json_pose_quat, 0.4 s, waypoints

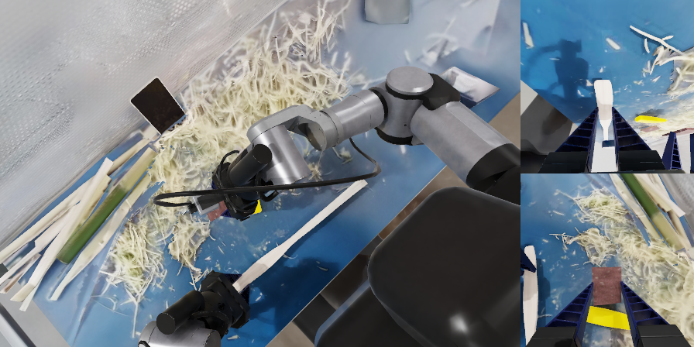R 368 108 74, 15 54 -83, 97 -26 1, 51. L 204 190 44, -2 -38 -93, 100 -6 1, 26. Camera 231 95 979, 13 -11 -98, -69 -72 -1
{"right": {"position": [0.368, 0.108, 0.074], "rotation": [0.174, -0.759, -0.582, -0.234], "gripper": 0.051}, "left": {"position": [0.204, 0.190, 0.044], "rotation": [0.134, 0.715, 0.672, -0.138], "gripper": 0.026}}

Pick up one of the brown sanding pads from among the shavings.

{"right": {"position": [0.292, 0.113, 0.035], "rotation": [0.205, -0.682, -0.671, -0.207], "gripper": 0.011}, "left": {"position": [0.191, 0.222, 0.019], "rotation": [0.136, 0.694, 0.693, -0.136], "gripper": 0.000}}
